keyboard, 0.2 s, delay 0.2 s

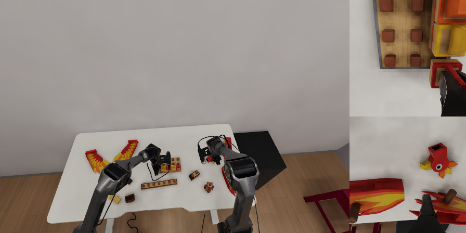R 225 927 451, 19 96 19, -22 -15 97, 47. L -121 1010 411, -1 100 -1, 8 -1 -100, 5. Camera 1073, -1 77 63, 100 1 0

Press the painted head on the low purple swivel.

R> a2 f13 w2 k1 q2 l1 L> x5
